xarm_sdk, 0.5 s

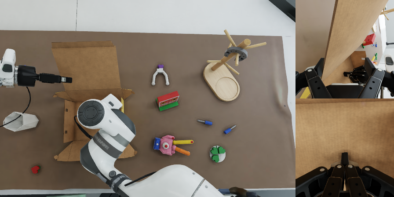R 481 189 16, -1 15 -99, 4 -99 -15, 0. L 630 310 140, 6 -82 -57, -24 -57 79, 82. Camera 462 0 751, 15 -2 -99, 1 -100 2
right.set_servo_cartesian([480.8, 188.8, 16.3, -171.3, -0.1, 2.4])
right.set_gripper_position(3)
left.set_servo_cartesian([630.0, 309.8, 140.4, 126.1, -13.4, -5.2])
left.set_gripper_position(792)

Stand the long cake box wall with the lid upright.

right.set_servo_cartesian([483.5, 190.0, -1.9, -171.6, 0.1, 2.4])
right.set_gripper_position(4)
left.set_servo_cartesian([586.6, 302.6, 159.7, 125.2, -12.8, -6.6])
left.set_gripper_position(793)
